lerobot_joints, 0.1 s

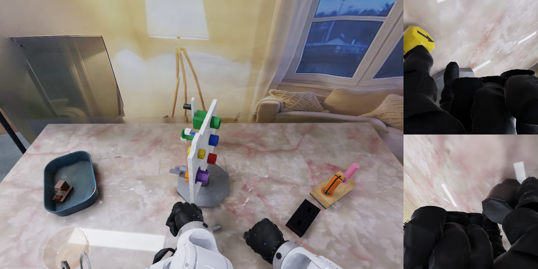R joints -59 -25 0 -113 -76 27 12, 321 -185 29, 0 0 -100, -95 -32 0, 33, tips -17 -127 181, -16 -175 184, -18 -134 104, -4 -136 98, 14 -135 95. L joints 80 -76 -27 -104 126 39 -77, 347 25 81, 8 -17 -98, 92 39 1, 23, tips 12 137 193, 12 170 181, 1 131 108, 14 131 99, 30 132 94. Camera 91 -13 720, 71 0 -71, 1 -100 0
{"right_j1.pos": -59.4, "right_j2.pos": -24.6, "right_j3.pos": 0.1, "right_j4.pos": -113.5, "right_j5.pos": -76.3, "right_j6.pos": 27.3, "right_j7.pos": 12.1, "right_grip.pos": 34, "right_thumb_x.pos": -17.0, "right_thumb_y.pos": -127.4, "right_thumb_z.pos": 180.9, "right_index_x.pos": -16.1, "right_index_y.pos": -175.2, "right_index_z.pos": 184.5, "right_middle_x.pos": -17.8, "right_middle_y.pos": -134.2, "right_middle_z.pos": 104.3, "right_ring_x.pos": -4.0, "right_ring_y.pos": -136.0, "right_ring_z.pos": 98.0, "right_little_x.pos": 13.6, "right_little_y.pos": -134.6, "right_little_z.pos": 95.3, "left_j1.pos": 80.3, "left_j2.pos": -76.5, "left_j3.pos": -26.9, "left_j4.pos": -104.4, "left_j5.pos": 126.1, "left_j6.pos": 39.2, "left_j7.pos": -77.2, "left_grip.pos": 24, "left_thumb_x.pos": 11.8, "left_thumb_y.pos": 137.0, "left_thumb_z.pos": 193.4, "left_index_x.pos": 11.7, "left_index_y.pos": 170.0, "left_index_z.pos": 181.4, "left_middle_x.pos": 0.8, "left_middle_y.pos": 130.7, "left_middle_z.pos": 108.3, "left_ring_x.pos": 13.9, "left_ring_y.pos": 130.8, "left_ring_z.pos": 98.7, "left_little_x.pos": 30.1, "left_little_y.pos": 131.7, "left_little_z.pos": 94.1}

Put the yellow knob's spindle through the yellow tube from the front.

{"right_j1.pos": -59.4, "right_j2.pos": -24.6, "right_j3.pos": 0.1, "right_j4.pos": -113.5, "right_j5.pos": -76.3, "right_j6.pos": 27.3, "right_j7.pos": 12.1, "right_grip.pos": 0, "right_thumb_x.pos": -17.1, "right_thumb_y.pos": -127.5, "right_thumb_z.pos": 180.9, "right_index_x.pos": -16.1, "right_index_y.pos": -175.2, "right_index_z.pos": 184.5, "right_middle_x.pos": -17.9, "right_middle_y.pos": -134.2, "right_middle_z.pos": 104.3, "right_ring_x.pos": -4.0, "right_ring_y.pos": -136.0, "right_ring_z.pos": 98.0, "right_little_x.pos": 13.6, "right_little_y.pos": -134.6, "right_little_z.pos": 95.3, "left_j1.pos": 82.1, "left_j2.pos": -77.9, "left_j3.pos": -28.4, "left_j4.pos": -103.6, "left_j5.pos": 127.0, "left_j6.pos": 38.3, "left_j7.pos": -76.4, "left_grip.pos": 27, "left_thumb_x.pos": 12.5, "left_thumb_y.pos": 137.4, "left_thumb_z.pos": 193.2, "left_index_x.pos": 12.1, "left_index_y.pos": 169.4, "left_index_z.pos": 181.0, "left_middle_x.pos": 0.8, "left_middle_y.pos": 130.7, "left_middle_z.pos": 108.3, "left_ring_x.pos": 13.9, "left_ring_y.pos": 130.8, "left_ring_z.pos": 98.7, "left_little_x.pos": 30.1, "left_little_y.pos": 131.7, "left_little_z.pos": 94.0}
